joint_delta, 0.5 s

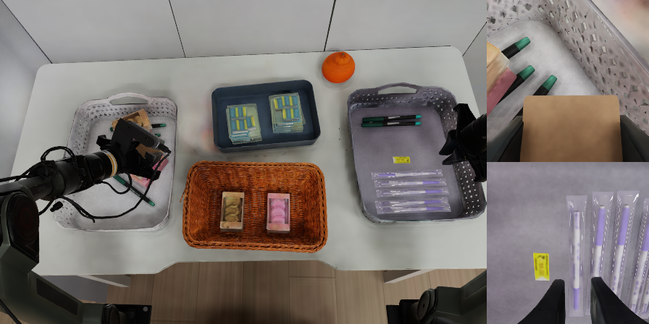R joints -23 106 -70 11 61 59, 319 -407 107, 1 17 -99, -100 0 -1, 15. L joints 10 103 -41 85 -25 -47, 380 260 78, 55 -35 -76, -58 -82 -4, 51. Camera -2 1 864, 40 4 -92, -3 -100 -6

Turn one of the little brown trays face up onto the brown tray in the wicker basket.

R504482516531498486542 L467481509447527501489
